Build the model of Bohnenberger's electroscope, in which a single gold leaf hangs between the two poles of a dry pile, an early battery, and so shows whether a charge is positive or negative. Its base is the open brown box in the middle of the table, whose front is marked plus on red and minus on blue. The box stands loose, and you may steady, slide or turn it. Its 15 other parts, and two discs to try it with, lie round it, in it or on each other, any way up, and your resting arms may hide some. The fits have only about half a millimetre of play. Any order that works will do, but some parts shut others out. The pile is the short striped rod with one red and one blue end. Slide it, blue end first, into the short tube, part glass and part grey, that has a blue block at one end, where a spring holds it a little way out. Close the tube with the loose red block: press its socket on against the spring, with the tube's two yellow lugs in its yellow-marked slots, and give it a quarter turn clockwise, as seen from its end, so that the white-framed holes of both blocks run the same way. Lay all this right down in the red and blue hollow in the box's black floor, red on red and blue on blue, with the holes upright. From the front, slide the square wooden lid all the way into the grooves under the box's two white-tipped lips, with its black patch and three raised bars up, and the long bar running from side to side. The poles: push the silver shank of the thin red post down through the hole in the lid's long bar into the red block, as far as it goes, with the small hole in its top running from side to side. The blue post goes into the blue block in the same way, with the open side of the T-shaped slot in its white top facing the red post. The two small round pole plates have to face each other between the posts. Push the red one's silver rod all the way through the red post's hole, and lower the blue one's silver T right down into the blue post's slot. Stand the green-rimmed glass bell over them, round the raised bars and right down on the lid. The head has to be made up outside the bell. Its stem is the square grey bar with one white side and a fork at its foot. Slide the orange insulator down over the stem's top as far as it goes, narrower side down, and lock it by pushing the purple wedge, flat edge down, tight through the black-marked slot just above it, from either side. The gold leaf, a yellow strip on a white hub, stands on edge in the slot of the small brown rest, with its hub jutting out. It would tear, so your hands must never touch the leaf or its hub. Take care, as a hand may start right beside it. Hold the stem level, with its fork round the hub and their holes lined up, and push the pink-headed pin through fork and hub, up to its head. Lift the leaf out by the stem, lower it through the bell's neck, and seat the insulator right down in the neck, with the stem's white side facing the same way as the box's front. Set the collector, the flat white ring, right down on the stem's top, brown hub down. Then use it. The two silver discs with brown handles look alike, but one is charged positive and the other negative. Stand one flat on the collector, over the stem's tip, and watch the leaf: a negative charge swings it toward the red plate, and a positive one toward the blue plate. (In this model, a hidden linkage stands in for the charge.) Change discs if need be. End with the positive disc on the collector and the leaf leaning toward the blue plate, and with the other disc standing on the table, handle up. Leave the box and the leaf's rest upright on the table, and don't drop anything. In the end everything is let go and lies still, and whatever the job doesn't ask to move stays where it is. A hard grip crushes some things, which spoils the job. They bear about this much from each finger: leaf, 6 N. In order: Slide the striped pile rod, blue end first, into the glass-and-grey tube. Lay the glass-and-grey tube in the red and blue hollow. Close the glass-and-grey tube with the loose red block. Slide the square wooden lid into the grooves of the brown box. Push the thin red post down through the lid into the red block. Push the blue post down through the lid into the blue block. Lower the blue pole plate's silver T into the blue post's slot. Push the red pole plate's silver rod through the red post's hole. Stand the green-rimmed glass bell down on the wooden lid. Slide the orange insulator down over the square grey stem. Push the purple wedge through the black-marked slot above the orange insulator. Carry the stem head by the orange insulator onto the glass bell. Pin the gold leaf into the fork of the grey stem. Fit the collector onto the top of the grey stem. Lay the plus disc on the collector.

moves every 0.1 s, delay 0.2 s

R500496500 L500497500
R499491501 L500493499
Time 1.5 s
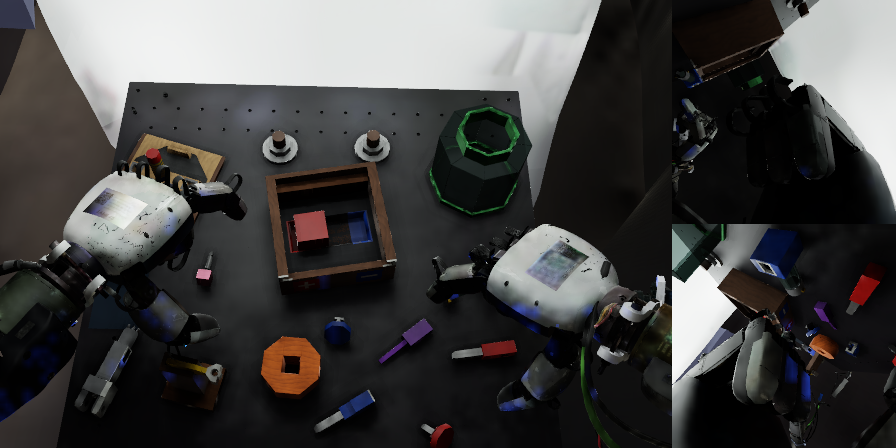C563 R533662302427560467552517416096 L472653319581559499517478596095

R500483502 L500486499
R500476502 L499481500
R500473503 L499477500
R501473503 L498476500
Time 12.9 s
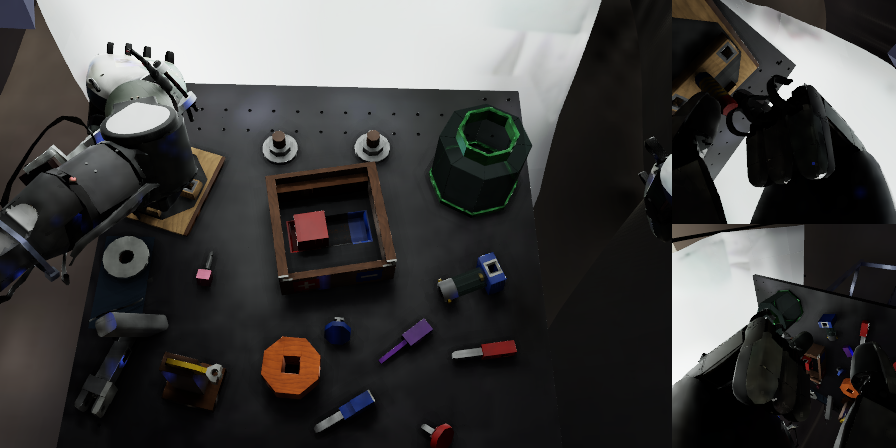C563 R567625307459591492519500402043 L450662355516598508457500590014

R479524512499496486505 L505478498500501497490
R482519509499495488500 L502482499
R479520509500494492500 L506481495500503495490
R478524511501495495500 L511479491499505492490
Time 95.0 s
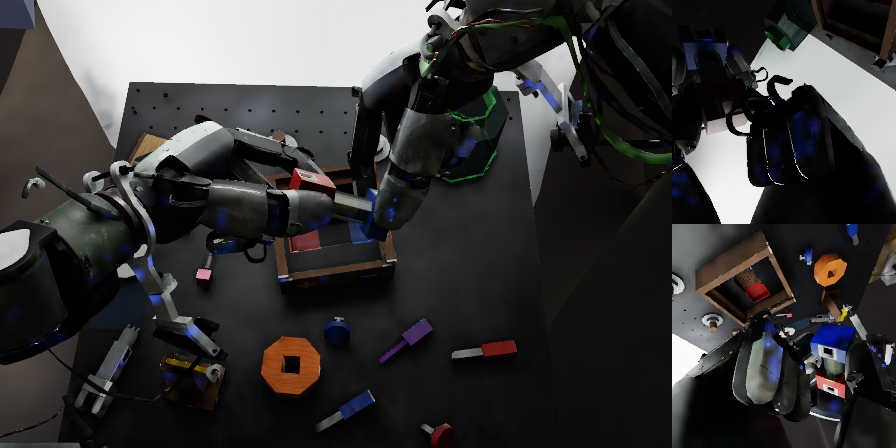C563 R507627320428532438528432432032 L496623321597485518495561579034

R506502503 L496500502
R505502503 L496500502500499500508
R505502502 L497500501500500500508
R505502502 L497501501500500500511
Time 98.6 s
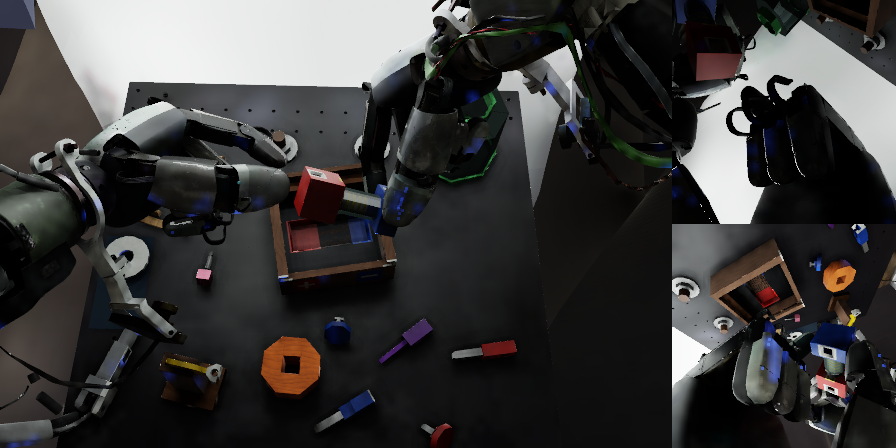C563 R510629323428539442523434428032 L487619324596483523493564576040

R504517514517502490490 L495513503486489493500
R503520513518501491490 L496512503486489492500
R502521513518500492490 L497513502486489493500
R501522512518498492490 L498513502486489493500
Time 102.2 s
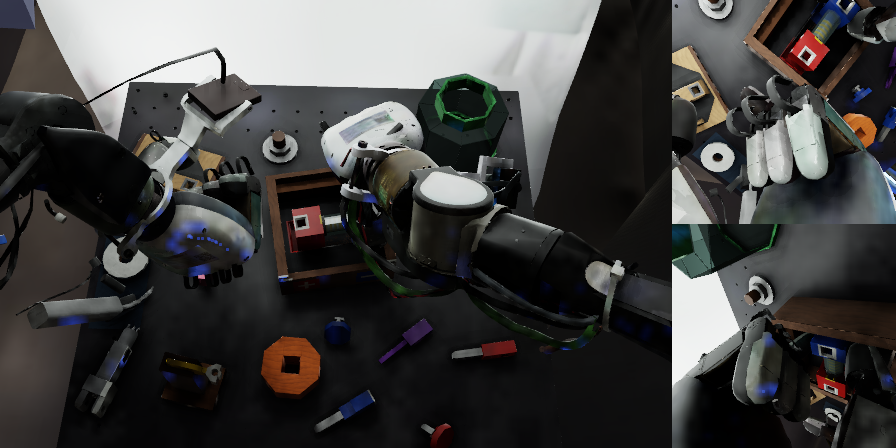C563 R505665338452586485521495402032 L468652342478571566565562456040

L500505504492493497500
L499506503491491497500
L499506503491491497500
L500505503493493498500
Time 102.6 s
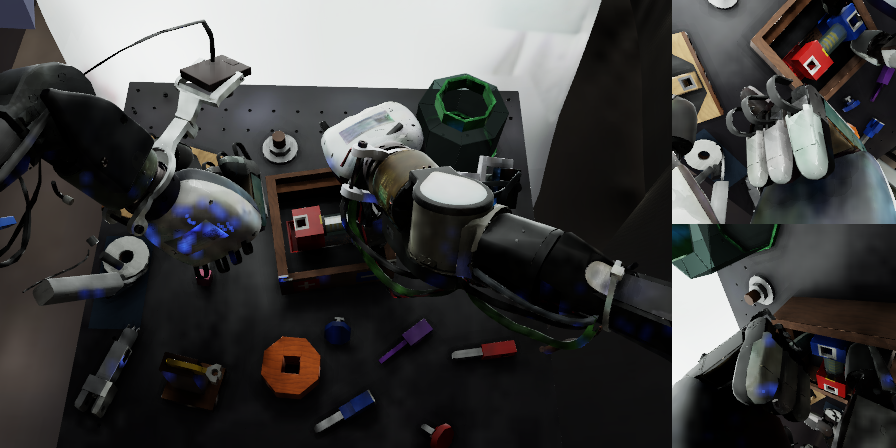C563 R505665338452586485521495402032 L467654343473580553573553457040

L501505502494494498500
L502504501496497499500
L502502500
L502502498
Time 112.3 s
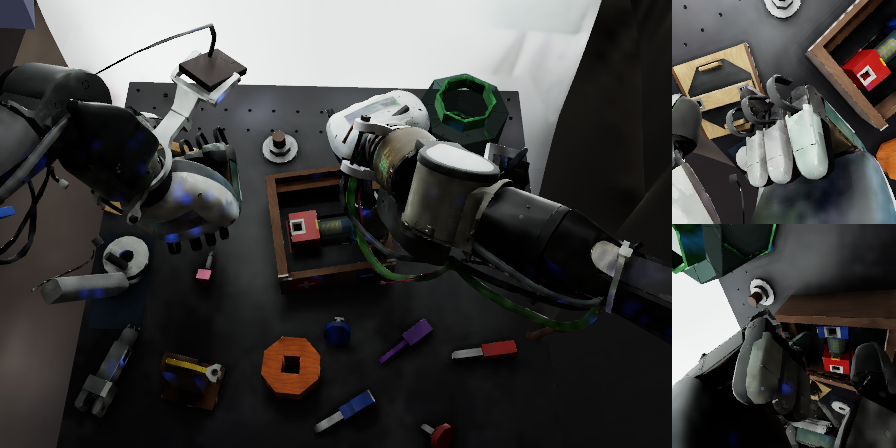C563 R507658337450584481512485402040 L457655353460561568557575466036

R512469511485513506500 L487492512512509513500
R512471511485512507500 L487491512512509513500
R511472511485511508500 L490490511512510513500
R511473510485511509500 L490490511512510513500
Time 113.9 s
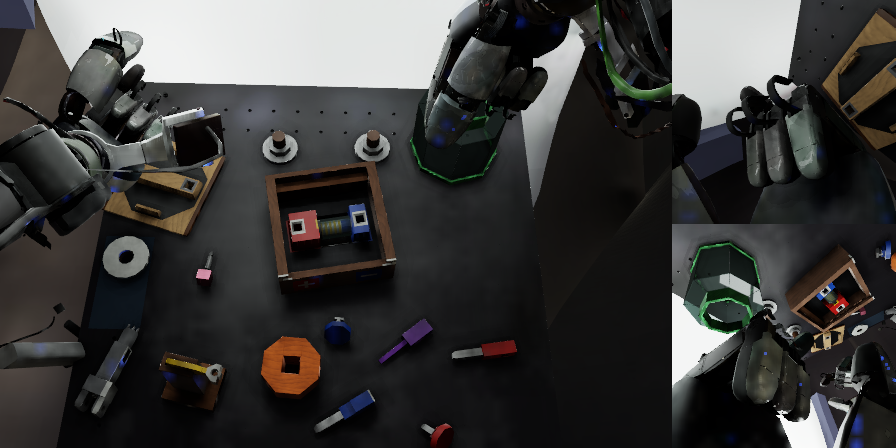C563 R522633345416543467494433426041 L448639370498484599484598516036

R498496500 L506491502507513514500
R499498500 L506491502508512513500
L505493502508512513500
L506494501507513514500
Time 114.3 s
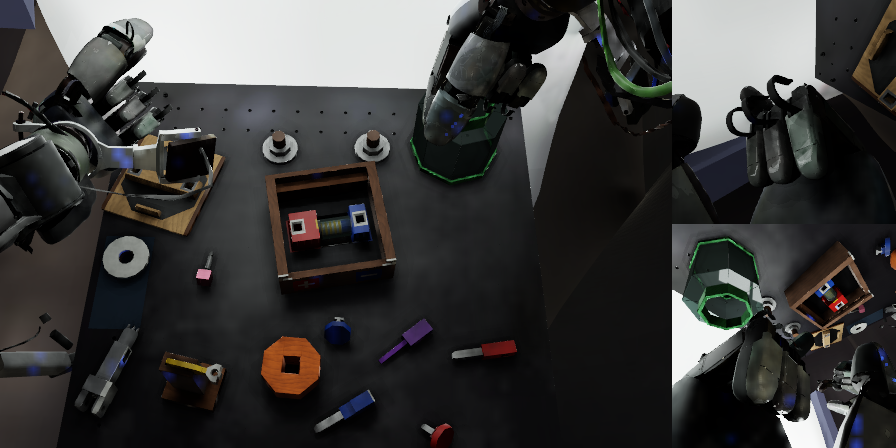C563 R522632345416543467495433426041 L450635372519474595470590531036

L507495500506513514500
L505495500507512514500
L506496500507512514500
L507498499506512515500
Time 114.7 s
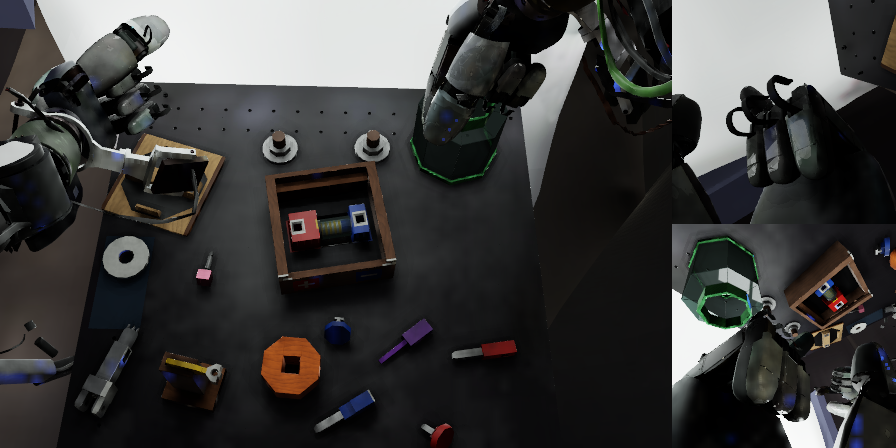C563 R522632345416543467495433426041 L454633372540470586461580546036

L507499499505512515500
L508499498505512514500
L508500497505512514500
L508502497505512515500
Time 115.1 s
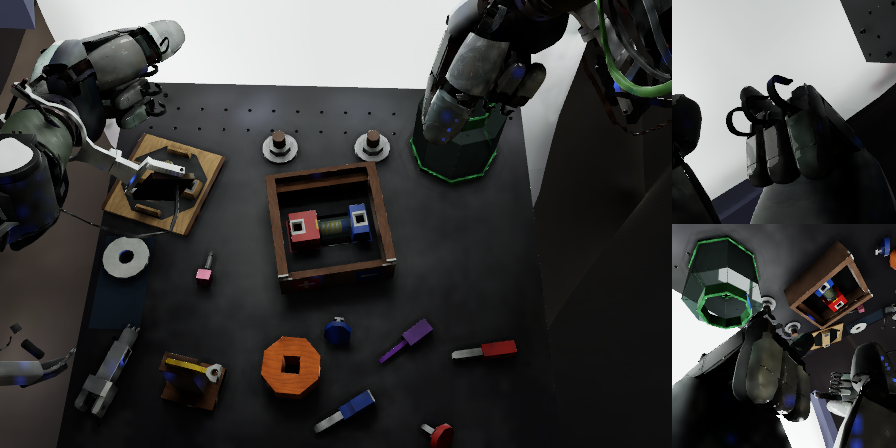C563 R522632345416543467495433426041 L458632371560473575455566560036

L507504496505512515500
L506505496504512515500
L507506495503513516500
L507506495503512516500
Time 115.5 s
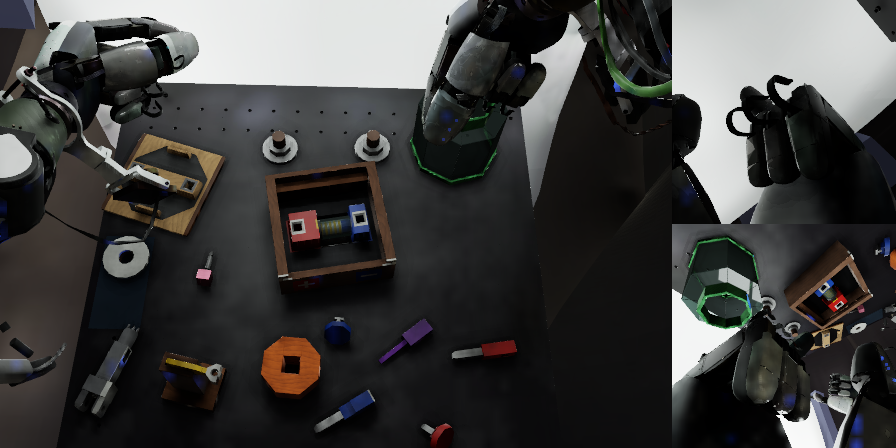C563 R522632345416543467495433426041 L461633370576481562454551572036

L506507495504512515500
L506508495503512515500
L505510494502512515500
L505510494502512515500
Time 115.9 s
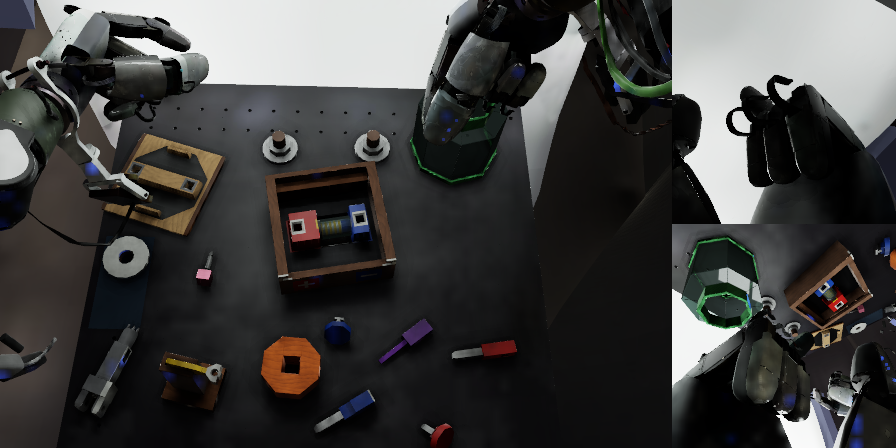C563 R522632345416543467495433426041 L463636367589499546458535584036

L503511493502512516500
L502512493502511516500
L501512494501511516500
L501513494501511516500
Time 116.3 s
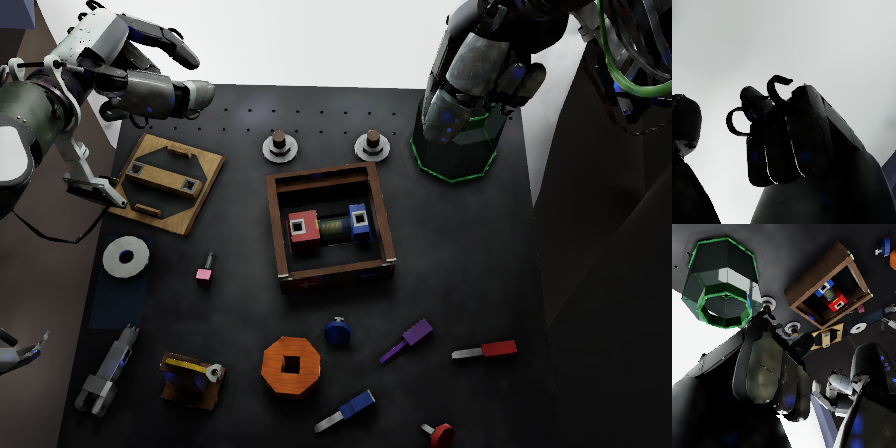C563 R522632345416543467495433426041 L464641364593519531465523591036

L500512494501511516500
L498513493500511517500
L497512493500510516500
L497511494500510515500
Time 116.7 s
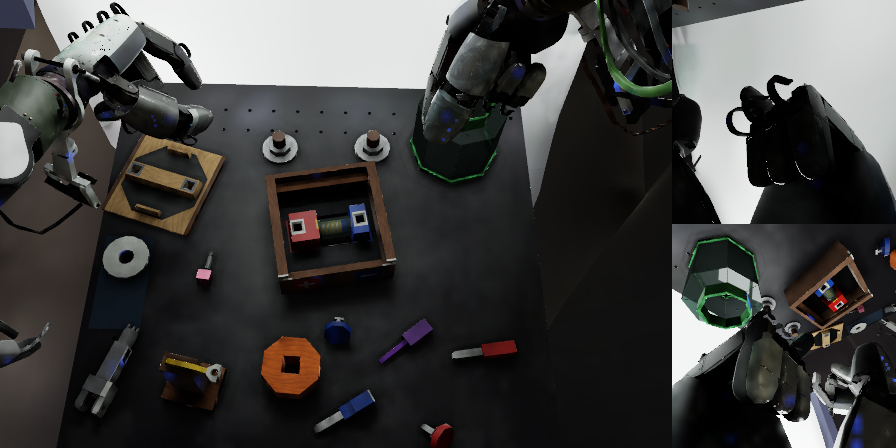C563 R522632345416543467495433426041 L463647362590539519474514595036

L496511494501511515500
L496510494501511515500
L494511494501511516500
L494510494501512516500
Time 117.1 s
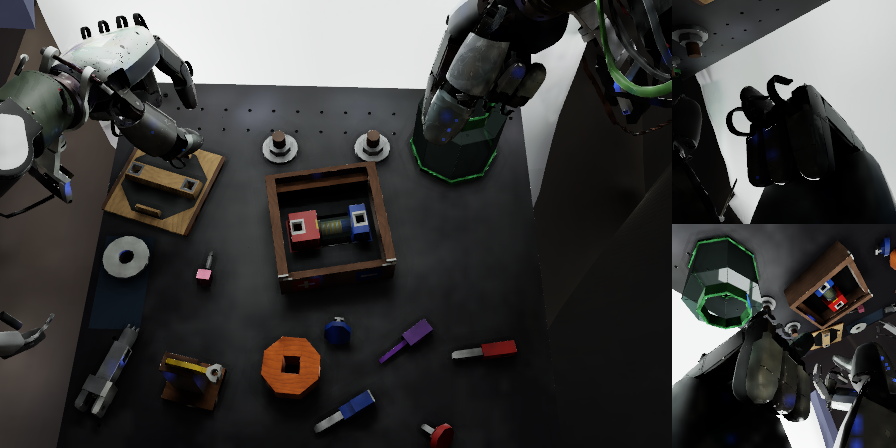C563 R522632345416543467495433426041 L461652360581558508485508599036

L494509494501512515500
L494509495501512515500
L493508495501512515500
L493507495502513515500
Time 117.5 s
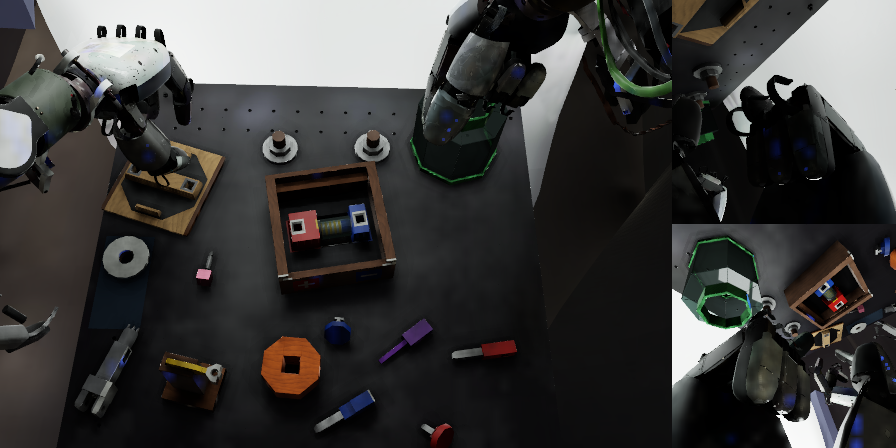C563 R522632345416543467495433426041 L457656357566575498500503600036

L493506496502513514500
L493506496502512513500
L493506496501512513500
L492506496501512513500
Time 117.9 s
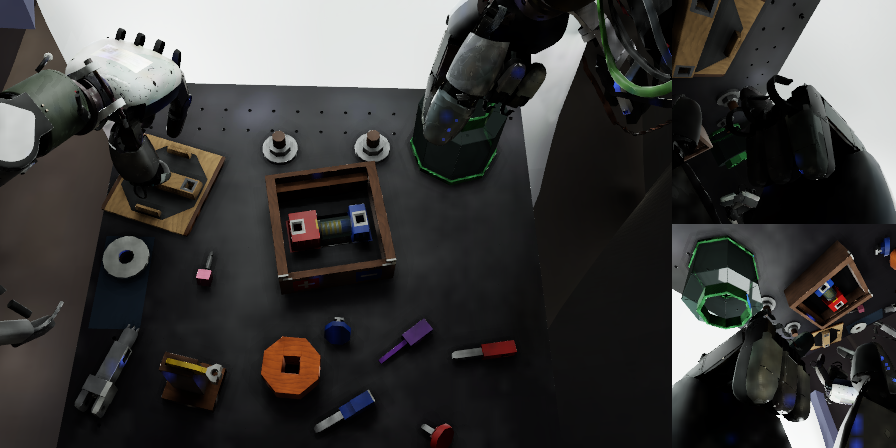C563 R522632345416543467495433426041 L453660356545589491517501599036

L496504498501508508500
L500505499500504503500
L500507499500503503500
L499508499500503503500
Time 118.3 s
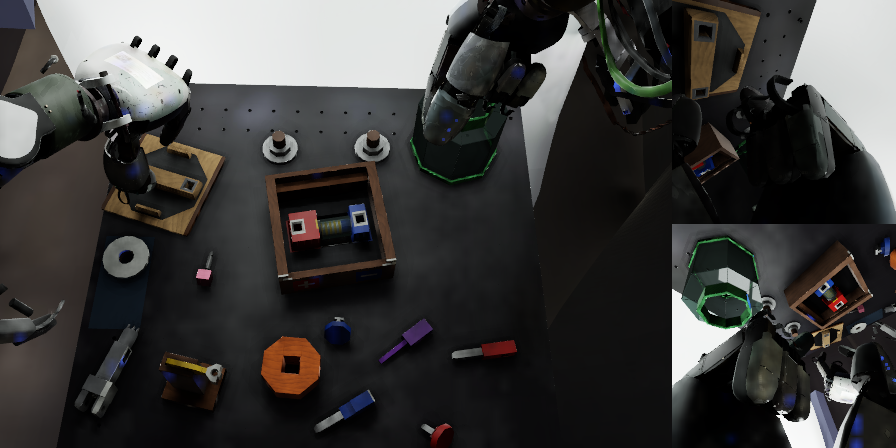C563 R522632345416543467495433426041 L450661355531594489529502596036

L499508498500502502500
L500508499
L500509499
L500508499
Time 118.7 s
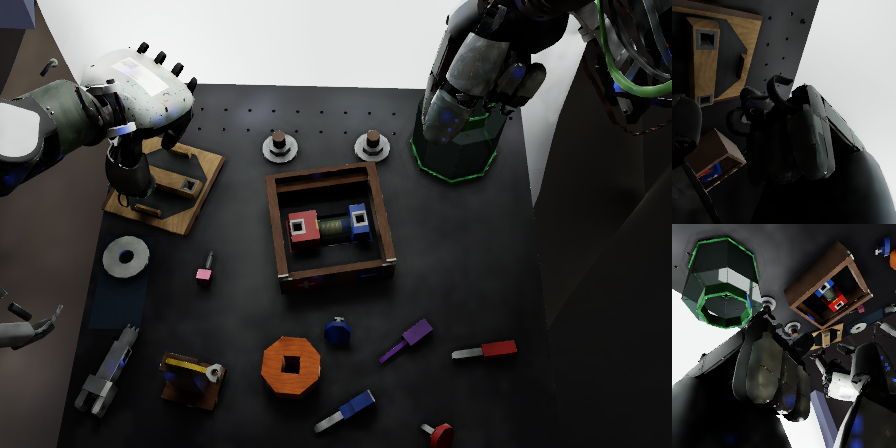C563 R522632345416543467495433426041 L450664355528595488532502595036

L500505499
hold
hold
hold
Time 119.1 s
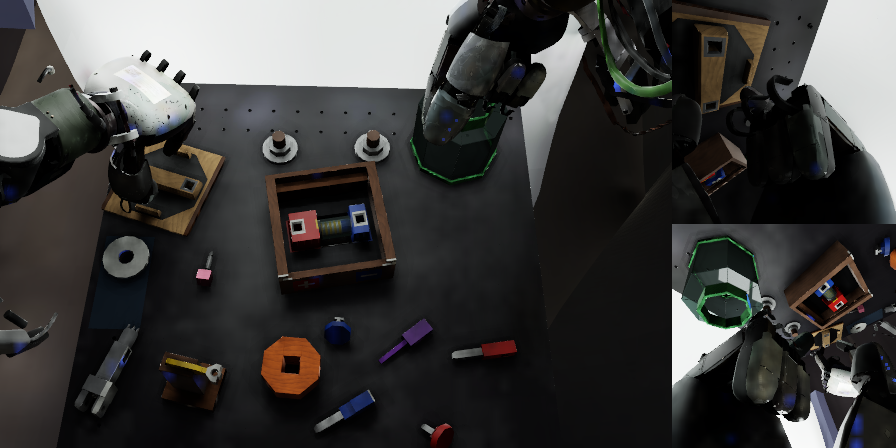C563 R522632345416543467495433426041 L450666355528595488532503595036

R498503499501499497460
R497506498502498495460
R492512496506494491472
R488516495509492489493
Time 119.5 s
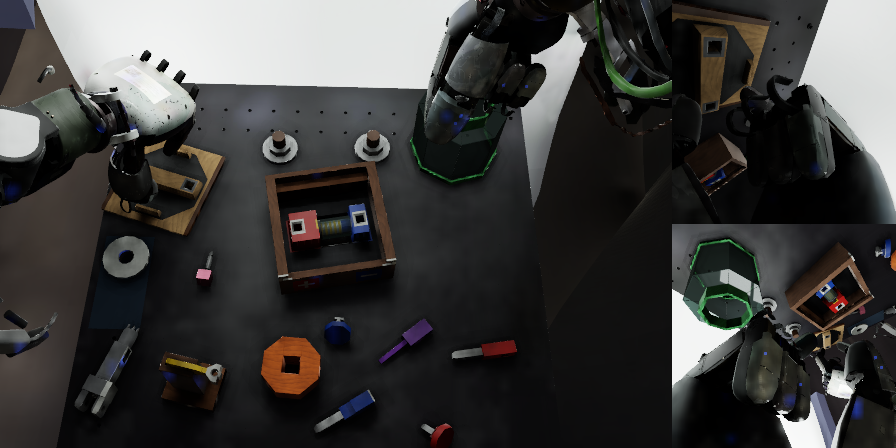C563 R522632345417545467494433426020 L450666355528595488532503595036

R485518492511490488500
R485521490512489488500
R487522490513489488500
R487522490513489489500
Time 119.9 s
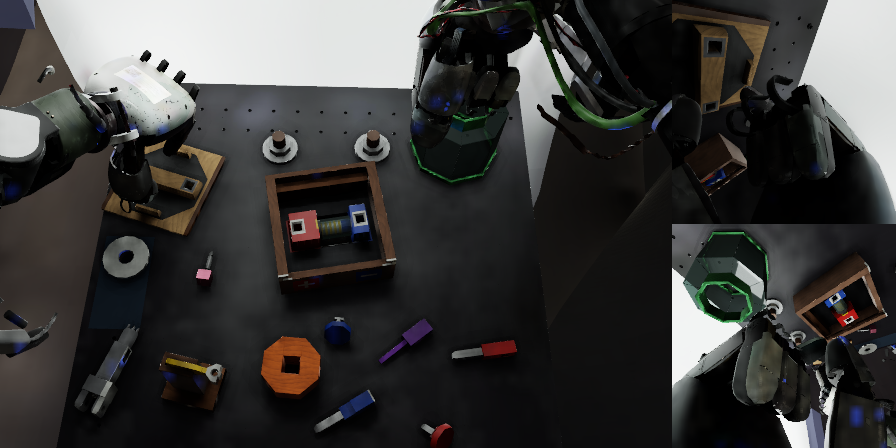C563 R518637344427560467491444417000 L450666355528595488532503595036

R486522490513488491500
R485523490513487492500
R485524490513487493500
R485525489514487493500
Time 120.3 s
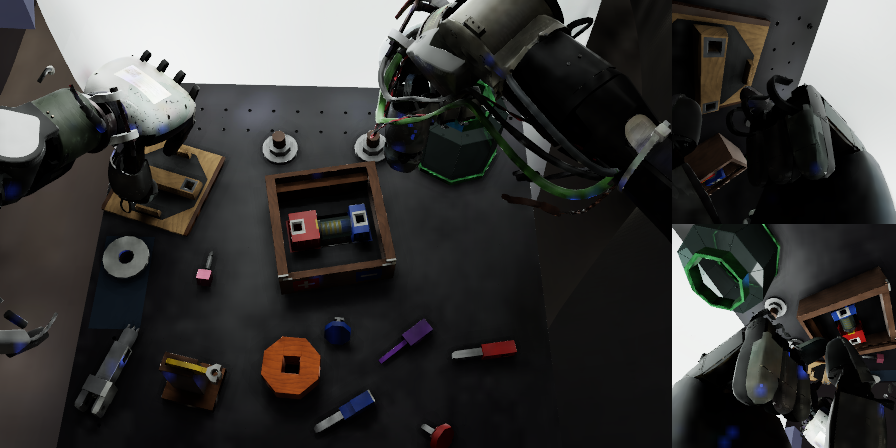C563 R512645342443577472497463407000 L450666355528595488532503595036

R485525489513487495500
R486523489510488496500
R490519491507491498500
R494516493504493498500
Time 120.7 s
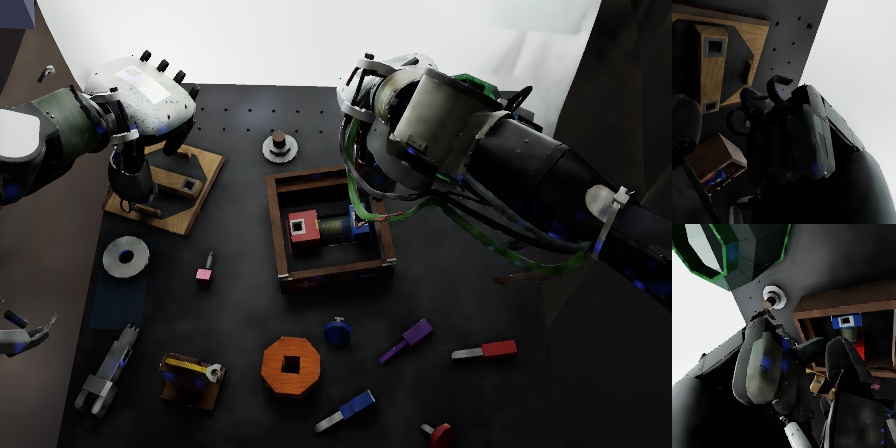C563 R507653340451585478507479403000 L450666355528595488532503595036

R497515495502495499500
R498513497502497499500
R498511497
R497510496501498499500
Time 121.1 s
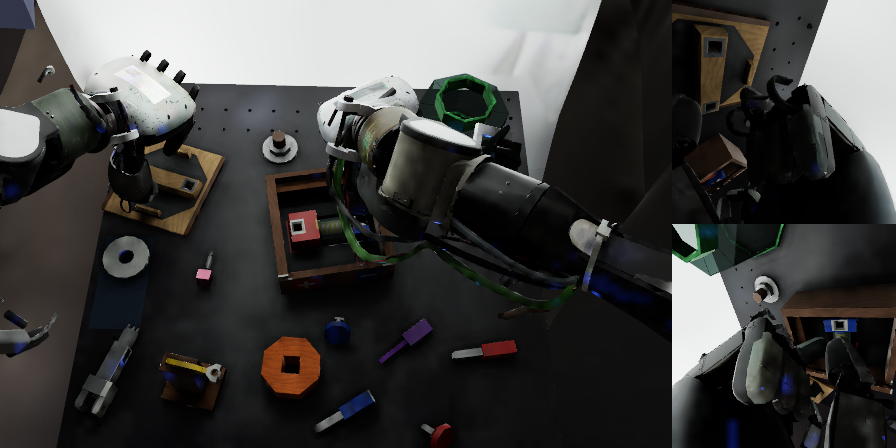C563 R505658338455587480514484402000 L450666355528595488532503595036

R497510497
R497511497
R498509497
R498506498
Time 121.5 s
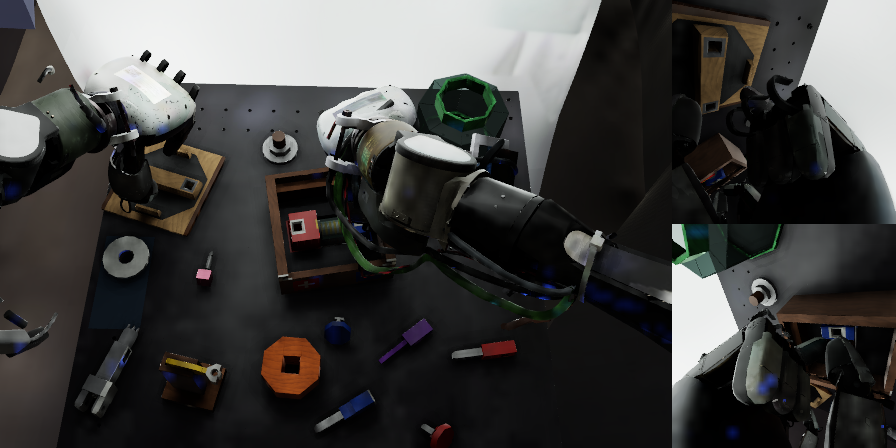C563 R505661338456587481515486402000 L450666355528595488532503595036

R499503499
R499503499
R499503499
R499503499
R499502499
hold
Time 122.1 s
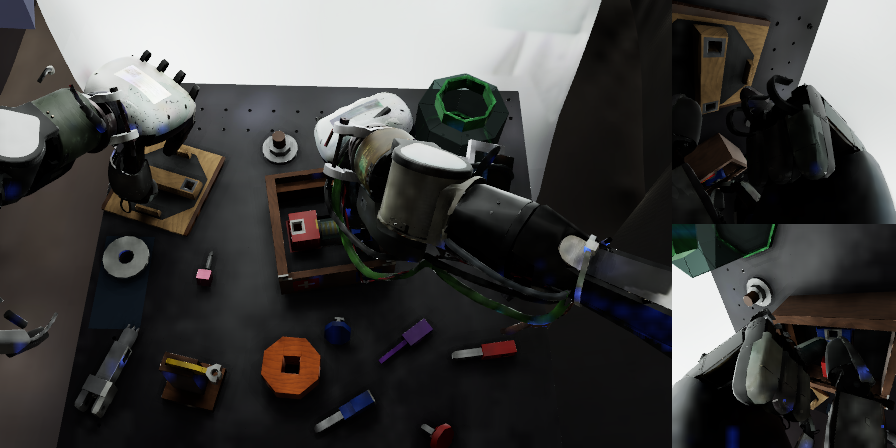C563 R504662338456587480516486402000 L450666355528595488532503595036

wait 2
R500502500
R500504500
R500505500
R500506500
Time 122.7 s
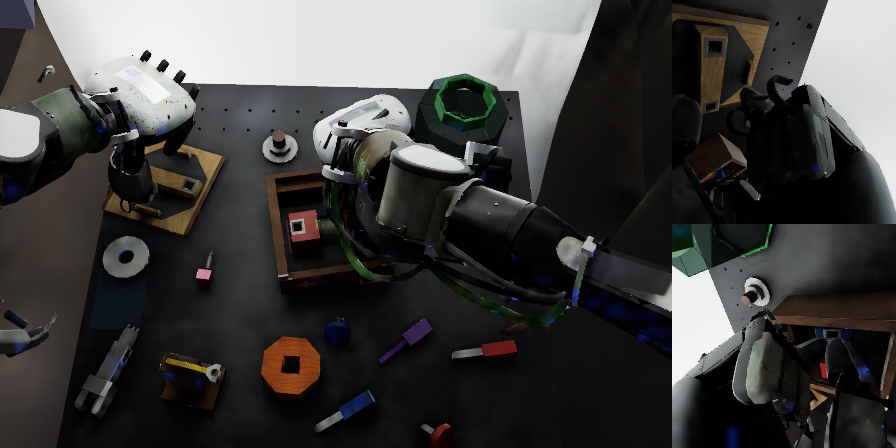C563 R504663338456587480516486402000 L450666355528595488532503595036

R500506500
R500506500
R500507499
R500507499
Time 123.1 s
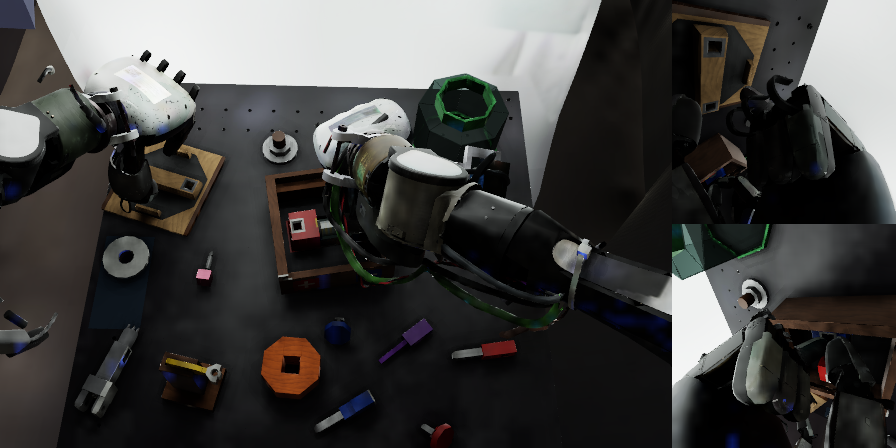C563 R504665338456587480516486402000 L450666355528595488532503595036

R501507498
R500500500500500500500
hold
hold
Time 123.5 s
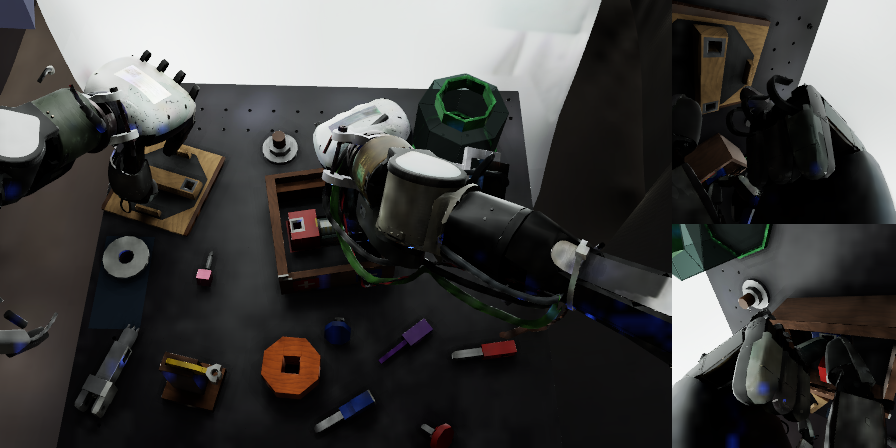C563 R504665338455587481516487402000 L450666355528595488532503595036

hold
L501503500500500501500
L500506501500500502500
L501505501
L501506501499500502500
L501507501
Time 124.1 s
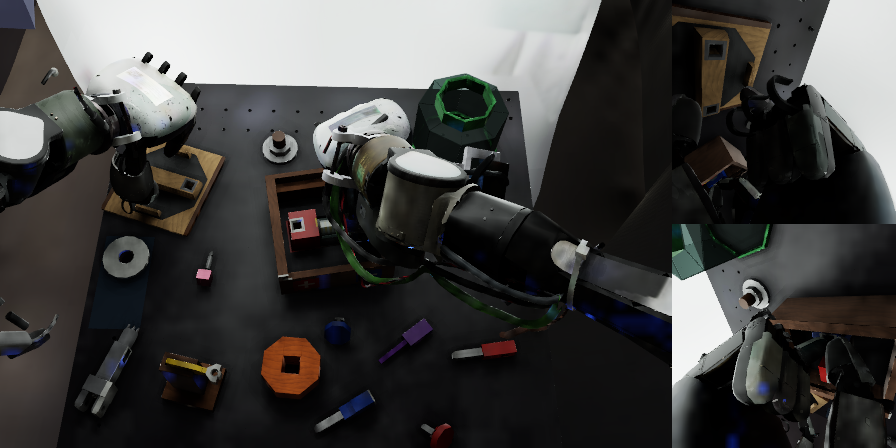C563 R504665338455587481516487402000 L450667355527596488532503595036

L501506501500500502500
L501505500
L501505500
L500506500
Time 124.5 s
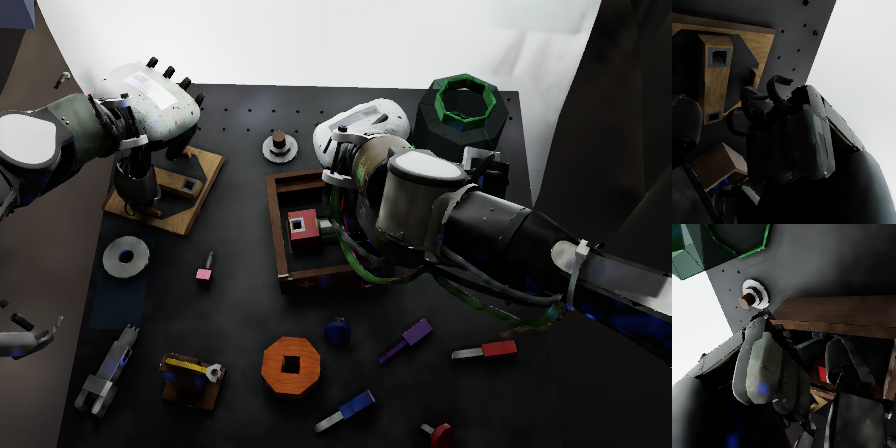C563 R504665338455587481516487402000 L450669355524596488532504595036

L500507500
L501504500
L501502499
hold
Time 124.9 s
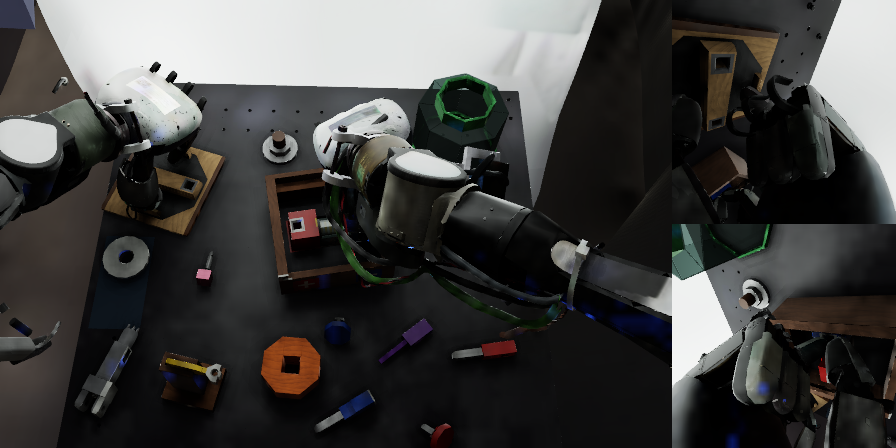C563 R504665338455587481516487402000 L450671355524596488532504595036

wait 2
L500500500500500500494
L500501500500500500494
L500501500500500500491
L500502500500500500493
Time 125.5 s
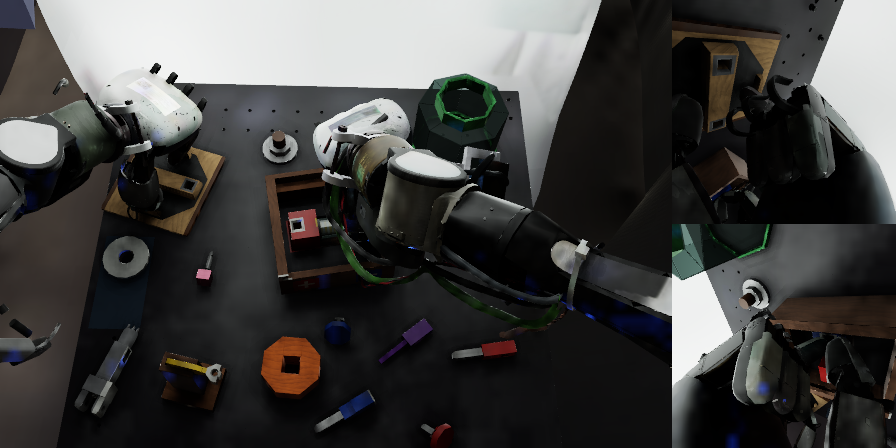C563 R504665338455587481516487402000 L450672355524596488532504595033

L500503500500500500494
L501504500
L500504500
L500504500
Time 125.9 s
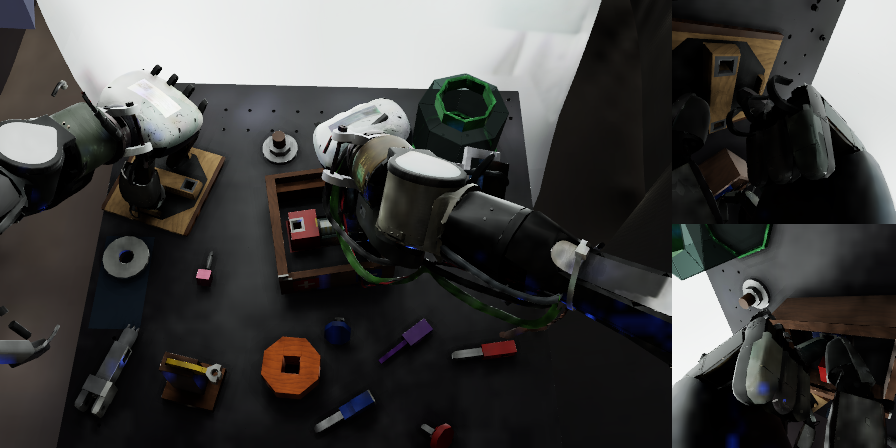C563 R504665338455587481516487402000 L450672355524596488532504595025

L500504500
L500500500
L500500500500500500500
hold
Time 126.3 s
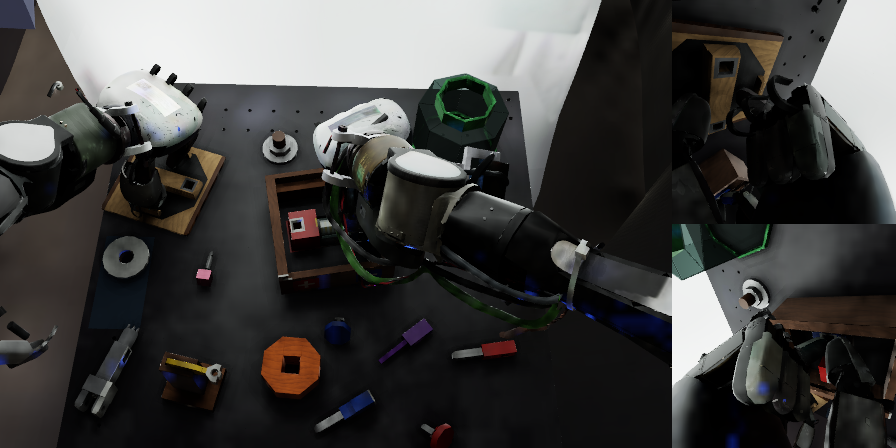C563 R504665338455587481516487402000 L450673356525596488531504595024

hold
hold
L500501500500500500493
L500502500500500500493
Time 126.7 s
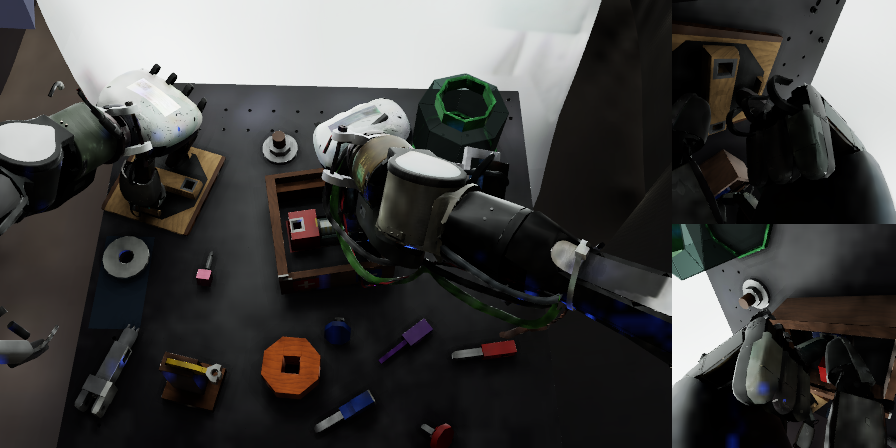C563 R504665338455587481516487402000 L450673356525596488531504595024

L500502499500500500495
hold
hold
hold
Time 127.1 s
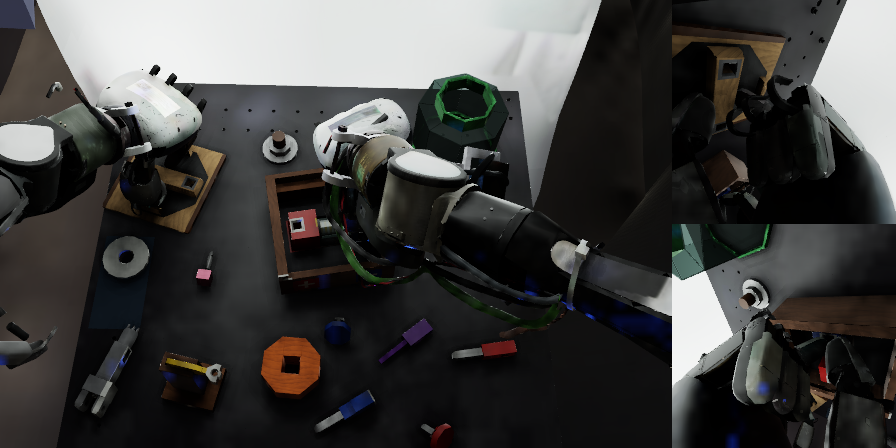C563 R504665338455587481516487402000 L450673356525596488531503595019

hold
L500503500500500500483
L500503500500500500483
L501503499499500500485
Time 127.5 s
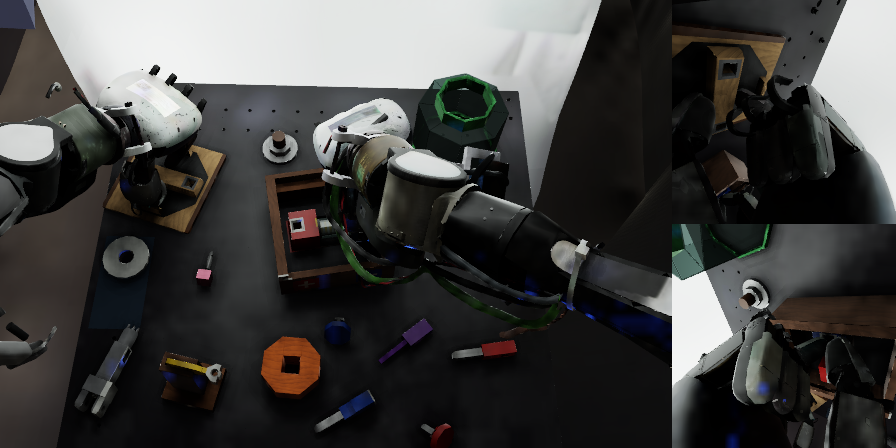C563 R504665338455587481516487402000 L450673356525596488531503595019

L501503499499500500486
L501503499500501501486
L501503499
L502503498
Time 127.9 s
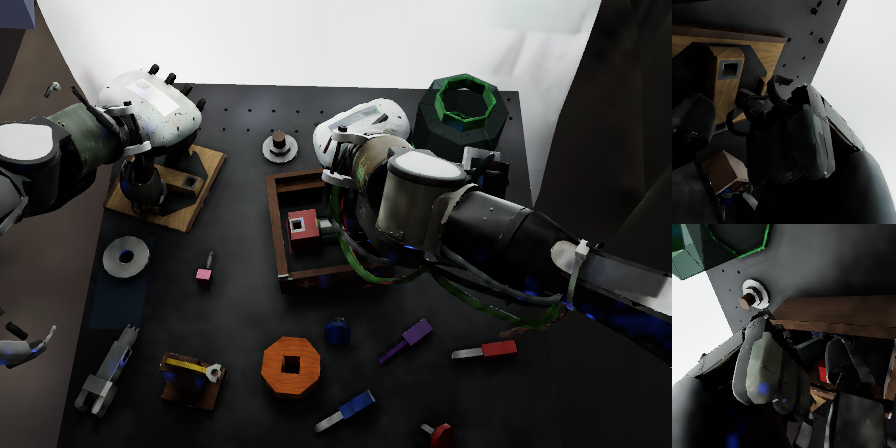C563 R504665338455587481516487402000 L450673356526596488531503595018

L501502498
hold
L500500500
L500500500500500500490
hold
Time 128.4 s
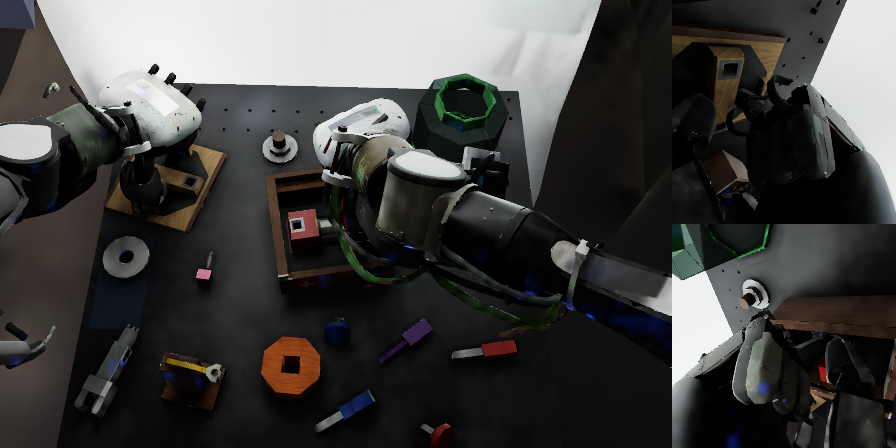C563 R504665338455587481516487402000 L450673356526596488531503595018

hold
hold
hold
hold
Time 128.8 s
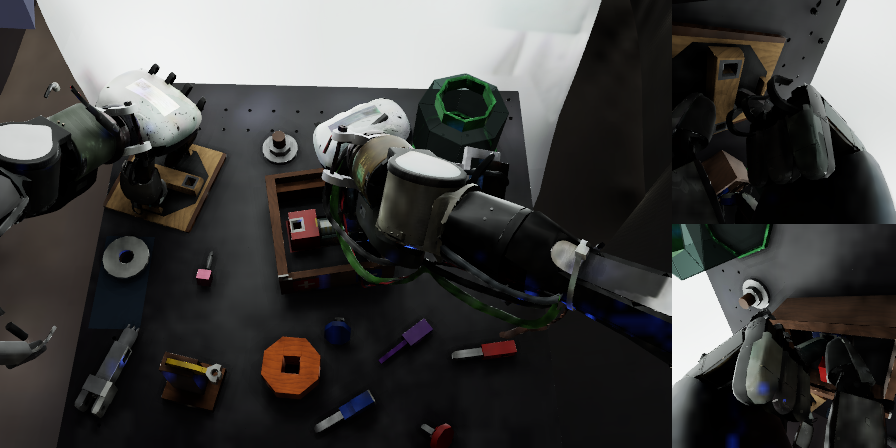C563 R504665338455587481516487402000 L450673356526596489531503595018

hold
R500497500 L500497500
R500493500 L500494500
R500485500 L501488499
R501477502 L503481499
R505466504498504502500 L510471495505499496490
R511457507496507503500 L516464491508498494490
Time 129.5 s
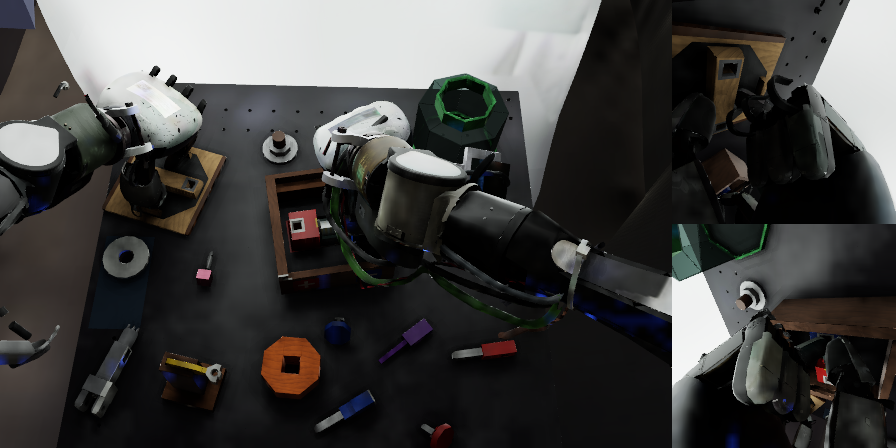C563 R504664337457588479516484403000 L451672354525596486531506595018

R518450509491510505500 L525462479509495490490
R523446509488512506500 L532462472510494489490
R523451510489512507500 L532468471508494490490
R520459510491509508500 L530474473506494492490
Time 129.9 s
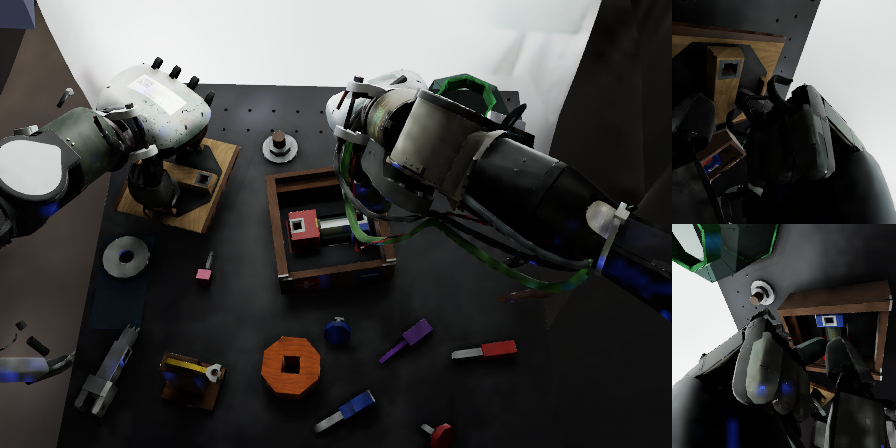C563 R508651337453584473510474404000 L458661349533594496527494596018

R516465507491507508500 L527478476505493493490
R515467506492507508500 L527480477504493494490
R514469506492506509500 L529483476502493494490
R513470506492505509500 L531485476501493494490
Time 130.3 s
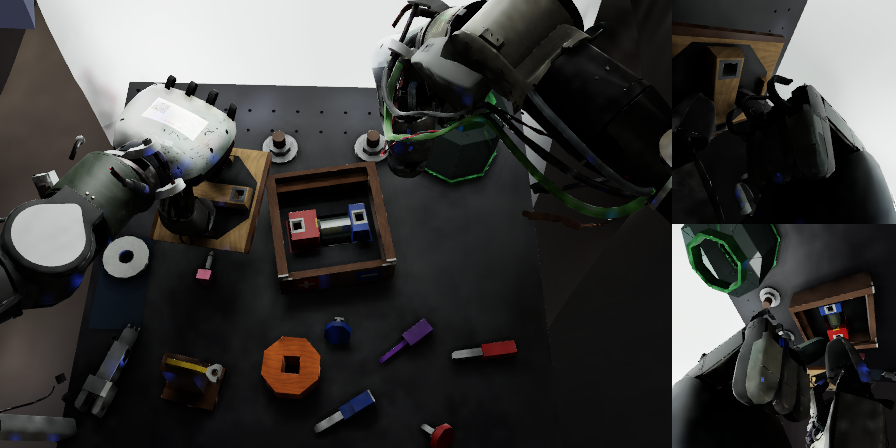C563 R514638338443575466504461408000 L469654339542590506517486597018

R511476506494505507500 L531488476500492495490
R508481505496504506500 L532490475499492496490
R504483502497502506500 L535492474499494496490
R501487501499501504500 L537495474498495498490
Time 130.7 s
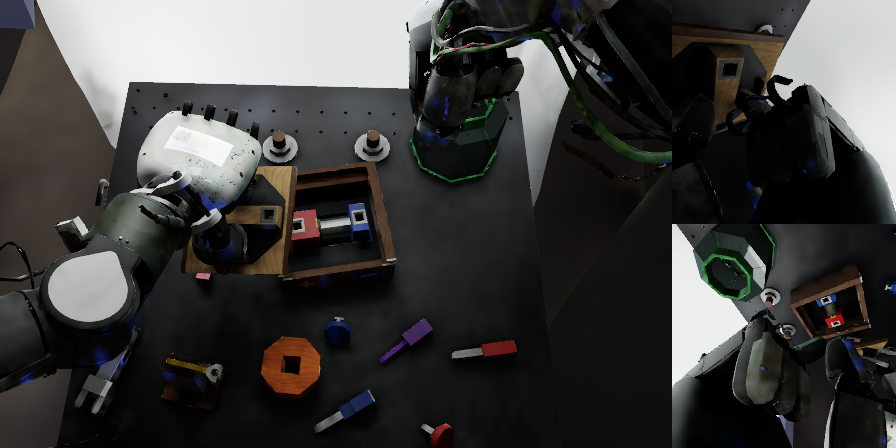C563 R519629339434565463503452412000 L478650328546588511503486599018

R501491502 L536499474496495500490
R500494501 L537500475495495500490
R500495501 L538503476495495502490
R500494501 L537505476495495505490
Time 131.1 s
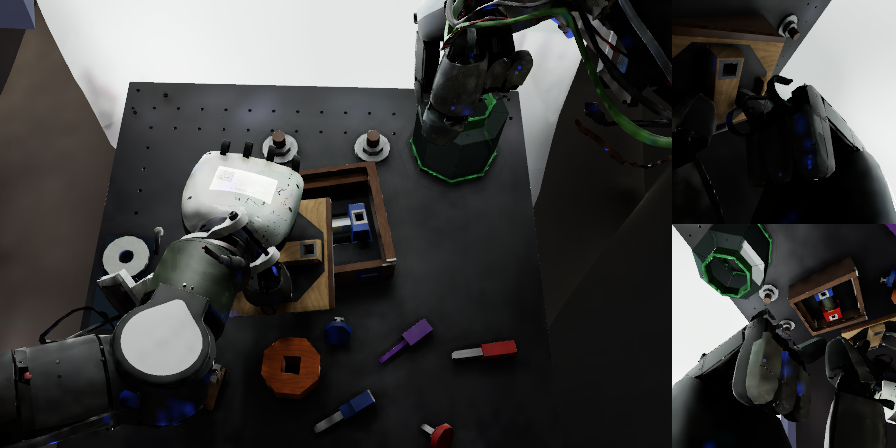C563 R519628339432562462504451413000 L487651319545589510495491599018

R500494501 L536506477495496505490
R500496501 L532508481495497504490
R500498500 L525510486496497504490
L520509491497497504490
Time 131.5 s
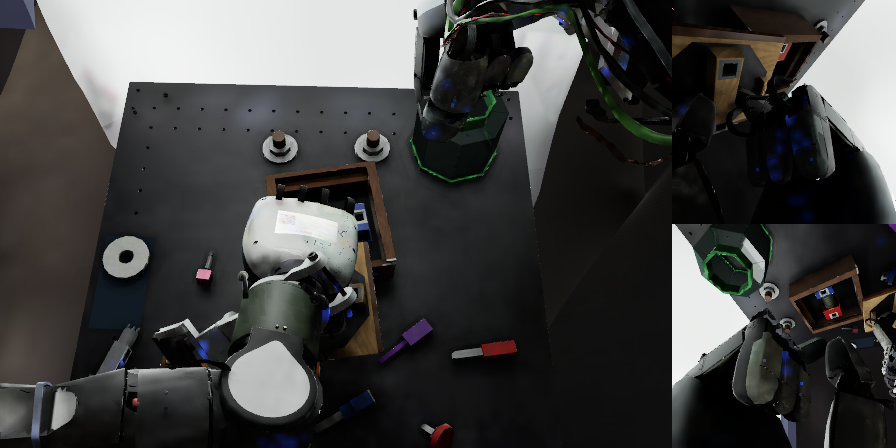C563 R519627340431562463504452412000 L499655308537593505488500599018

L516507493498498504490
L511502497
L506503500
L503505503
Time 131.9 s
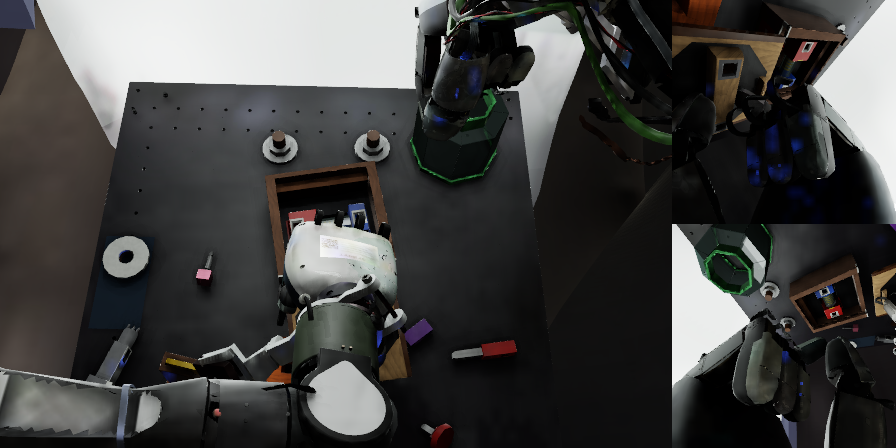C563 R519626340431562463504452412000 L503658305532595503485502599018

L501506504
L501505504500499500490
L502504504
L502503505
